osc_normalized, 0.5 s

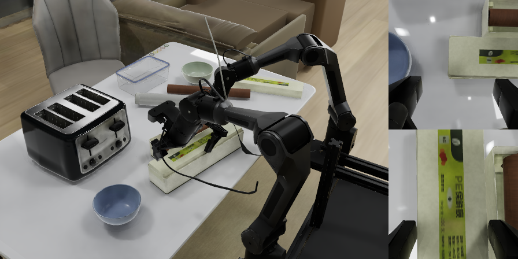R 335 38 88, 13 39 -91, 96 -26 3, 69. L 325 201 175, 46 -12 -88, -26 -97 -1, 71. Camera -233 948 939, 43 -67 -60, -84 -54 0

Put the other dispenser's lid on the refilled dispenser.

[-0.098, -0.051, 0.003, 0.006, -0.001, -0.050, -0.28, 0.000, 0.000, 0.000, 0.000, 0.000, 0.000, -0.60]
